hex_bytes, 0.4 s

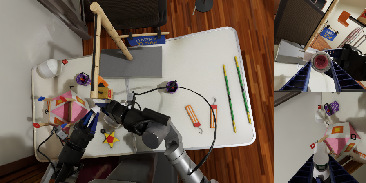R -297 667 20, -88 28 38, 4 85 -52, 32. L -310 653 -7, 45 0 89, 73 -58 -37, 46. Camera 903, -19 98 12, 98 19 0

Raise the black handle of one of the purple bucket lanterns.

800800800800800800FFF80080080080080080060B
